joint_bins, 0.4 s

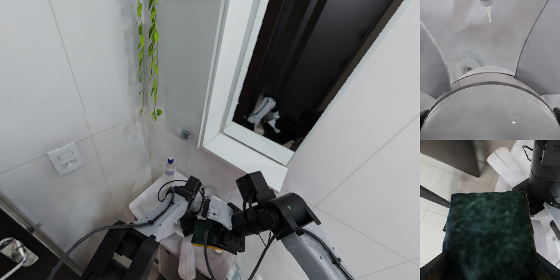R joints 1 58 65 -77 -25 -51, 190 -154 273, 29 44 -85, 84 -55 0, 57. L joints -46 134 103 -44 11 45, 331 -157 61, 4 -32 -95, -100 3 -5, 93. Camera 48 23 763, 67 -42 -61, -39 -90 19

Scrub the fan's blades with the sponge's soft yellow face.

128 128 128 129 128 128 110 128 130 129 127 128 128 193
